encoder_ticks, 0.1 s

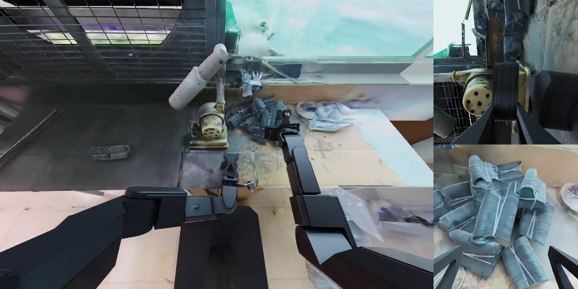R joints -6 8 -1 -86 0 0 34, 608 -274 145, 84 -10 -53, -3 -99 14, 99. L joints 20 -8 -97 65 -62 33 -75, 433 -39 87, 99 -11 -8, -8 0 -100, 23. Torso joints 0. Base. Camera 219 26 655, 49 0 -87, -1 -100 0
1983,2138,2040,1068,2050,2044,2439,99,2277,1952,939,2792,1345,2424,1190,23,0,0,0,2048

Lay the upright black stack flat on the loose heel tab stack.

1983,2138,2040,1068,2050,2044,2439,99,2277,1957,942,2779,1342,2429,1187,10,0,0,0,2048
